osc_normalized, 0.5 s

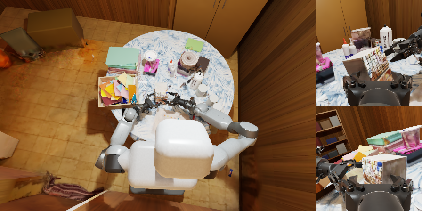R 510 -23 136, 41 87 -26, 83 -48 -28, 89. L 504 35 119, 66 -69 -29, -74 -66 -13, 89. Camera -13 34 1338, 34 0 -94, 4 -100 2

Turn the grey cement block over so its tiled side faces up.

[0.262, 0.036, 0.084, 0.073, 0.427, -0.138, -1.00, 0.221, 0.018, 0.093, -0.137, 0.404, 0.027, -1.00]
